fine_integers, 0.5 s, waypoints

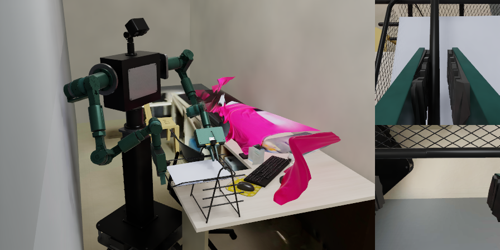R 351 -264 221, 6 7 -100, 77 -64 0, 80. L 533 -42 290, 55 -44 -71, -63 -77 0, 13. Camera 1326 -1482 1070, -52 78 -34, 83 56 0
35144,-26376,22111,-28062,-13178,-1252,8000,53266,-4158,28959,25360,-9056,10431,1350

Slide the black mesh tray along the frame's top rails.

35447,-26074,21734,-28075,-13165,-1219,8000,53547,-3920,28962,25390,-9019,10442,0
